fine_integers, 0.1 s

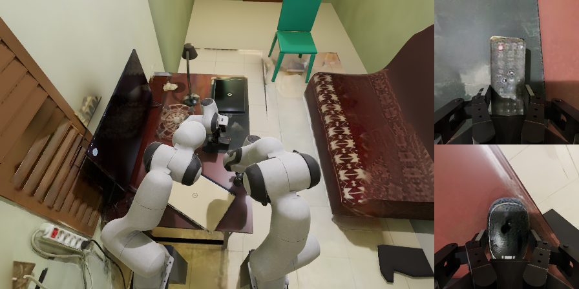R 447 -152 35, -10 9 -99, -59 -81 -2, 57. L 689 -2 60, 0 -17 -99, -99 12 -3, 45. Camera -135 -46 1211, 56 3 -83, 5 -100 -1
44711,-15193,3535,-29257,9514,1904,5685,68900,-165,6037,20040,-22677,1971,4454

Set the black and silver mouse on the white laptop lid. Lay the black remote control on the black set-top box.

44286,-15450,6595,-29360,9567,2028,1658,64914,2698,10388,19529,-23021,1485,456
